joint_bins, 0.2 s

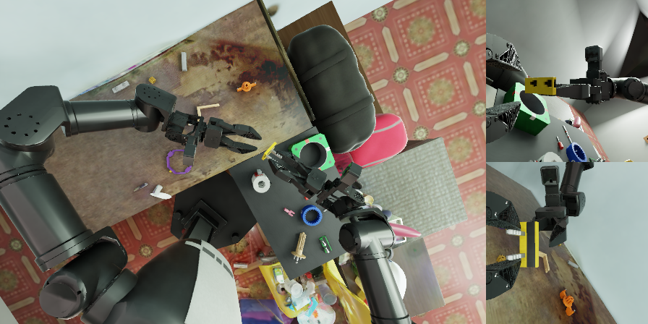R joints 83 -144 -60 -87 -113 13 45, 443 61 179, -13 95 -27, 73 -9 -67, 39. L joints 87 108 46 -101 18 -42 14, 438 134 168, 47 -87 -11, -67 -28 -69, 43. Camera 416 173 819, -8 -7 -99, 66 -75 0

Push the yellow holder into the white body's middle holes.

128 128 128 128 128 128 128 0 129 130 128 129 129 129 129 120
